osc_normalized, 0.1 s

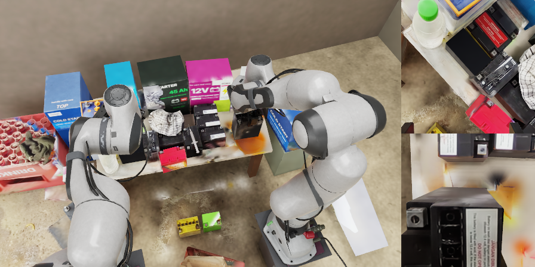R 443 -343 505, 0 1 -100, 99 -10 -1, 68. L 382 138 687, 27 1 -96, 66 -73 17, 83. Camera -267 81 1669, 51 -15 -85, -29 -96 0

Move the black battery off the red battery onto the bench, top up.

[-0.001, 0.000, -0.030, 0.000, 0.000, 0.000, 0.38, 0.011, -0.083, -0.029, -0.009, 0.022, 0.069, -0.88]
